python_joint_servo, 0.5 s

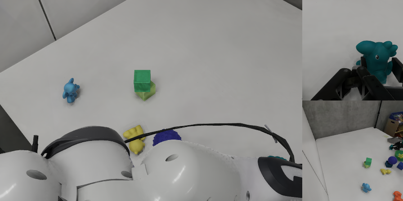R joints -24 78 -14 -63 98 128 38, 739 -314 37, 72 38 -58, 58 -79 21, 45. Camera 283 -246 831, 38 38 -84, 71 -70 0
arm.servo_j([-0.415, 1.364, -0.247, -1.092, 1.713, 2.234, 0.669])
arm.gripper.move(0.045)

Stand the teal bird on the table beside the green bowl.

arm.servo_j([-0.417, 1.382, -0.241, -1.070, 1.724, 2.242, 0.657])
arm.gripper.move(0.005)
